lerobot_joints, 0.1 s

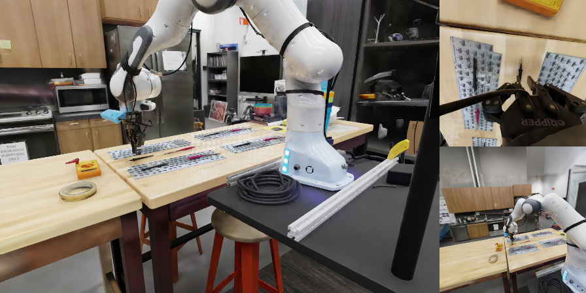R joints 51 40 -24 -107 23 143 102, 557 300 37, 0 0 -100, 100 3 0, 26. Camera -413 720 358, 71 -64 -29, -67 -74 -1
{"j1.pos": 51.1, "j2.pos": 39.9, "j3.pos": -23.7, "j4.pos": -107.2, "j5.pos": 23.0, "j6.pos": 143.3, "j7.pos": 102.3, "grip.pos": 30}

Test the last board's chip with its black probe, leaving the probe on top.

{"j1.pos": 51.1, "j2.pos": 40.0, "j3.pos": -23.5, "j4.pos": -108.2, "j5.pos": 23.3, "j6.pos": 144.4, "j7.pos": 102.0, "grip.pos": 30}
